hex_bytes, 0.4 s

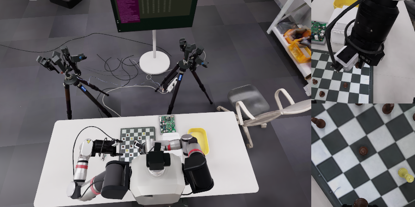R -93 1386 303, -22 97 12, 49 0 87, 12. L -259 1205 290, 85 53 6, 16 -15 -98, 86. Camera 1497, -1 88 48, 100 1 0

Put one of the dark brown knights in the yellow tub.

5DAA6E372805786846FFF800800800800800800000
